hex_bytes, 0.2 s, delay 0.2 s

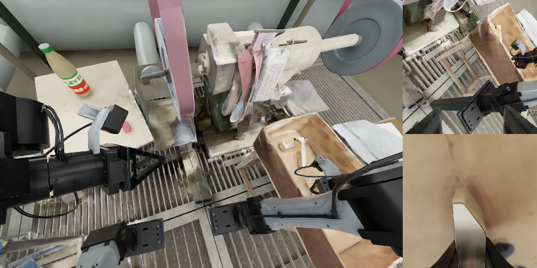R 475 542 62, 0 100 2, 98 -1 20, 19. L -75 299 90, 75 55 37, 66 -68 -33, 51. Camera 564, 8 89 45, 100 -9 0

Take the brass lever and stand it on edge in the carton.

80A8078077F97FE800FFF800800800800800800778
